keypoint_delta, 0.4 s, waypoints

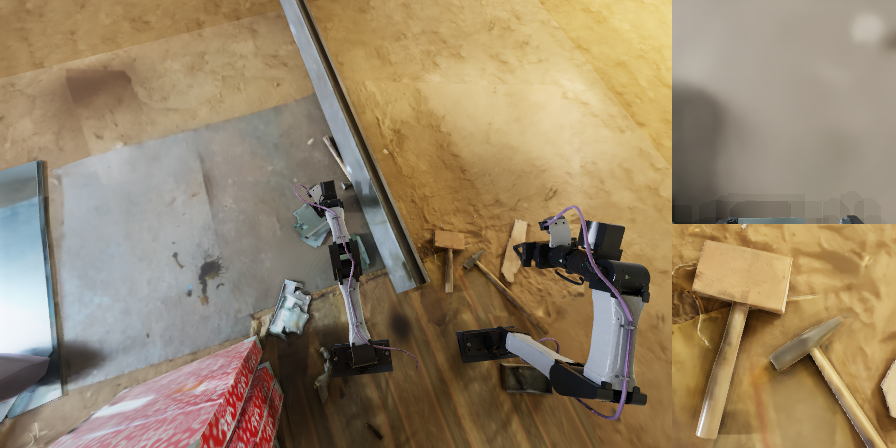R 563 786 179, -4 89 45, 100 0 10, 90. L -70 1192 467, -31 88 37, 75 -2 66, 26. Camera 1204, 0 95 30, 100 0 0

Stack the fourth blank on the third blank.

R500500500 L502503499480502481520502515
